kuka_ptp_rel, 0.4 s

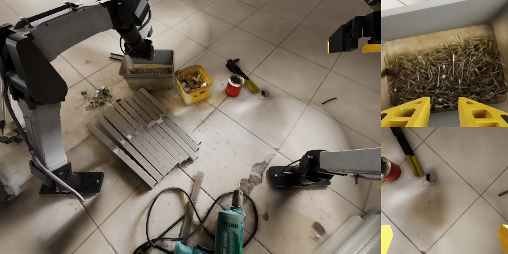R joints -12 76 99 -84 -6 -11, 272 -438 311, 49 1 -87, 2 -100 -1, 94. L joints -30 128 122 -61 -9 -17, 471 162 140, 42 -6 -90, -19 -98 -2, 24. Camera -82 -4 559, 47 -2 -88, -3 -100 1

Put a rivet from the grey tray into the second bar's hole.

L: PTP_REL {A1 0.32, A2 6.14, A3 5.17, A4 -0.62, A5 0.73, A6 -0.03}
L: GRIP(24.3)
